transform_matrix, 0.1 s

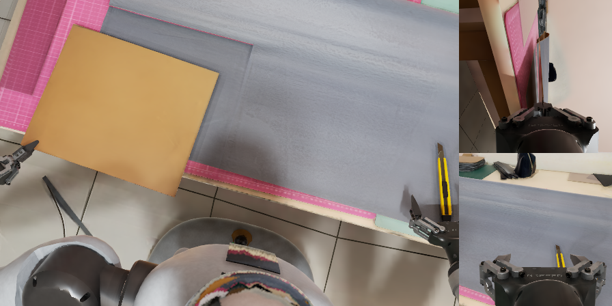R 297 -344 134, 78 21 -59, 26 -96 0, 102. L 210 503 46, 84 -53 -8, 7 -5 100, 2. Camera 99 36 1211, 16 4 -99, 24 -97 0
right matrix: 0.570 0.263 0.779 0.297 0.154 -0.965 0.213 -0.344 0.807 -0.002 -0.590 0.134; gripper: 0.102
left matrix: 0.536 0.067 0.842 0.210 0.844 -0.046 -0.534 0.503 0.003 0.997 -0.081 0.046; gripper: 0.002

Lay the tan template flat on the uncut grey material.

left matrix: 0.535 0.059 0.843 0.210 0.845 -0.042 -0.534 0.503 0.004 0.997 -0.072 0.048; gripper: 0.000
